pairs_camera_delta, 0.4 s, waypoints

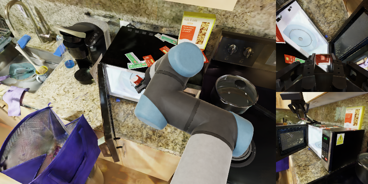R 24 -30 652, -28 14 95, -77 55 -31, 31. Camera 871, 0 -60 -80

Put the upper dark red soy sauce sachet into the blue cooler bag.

position x=-193 y=+46 z=-24 rotation rx=-11.1 ry=+5.4 rz=-7.2 grip=-31
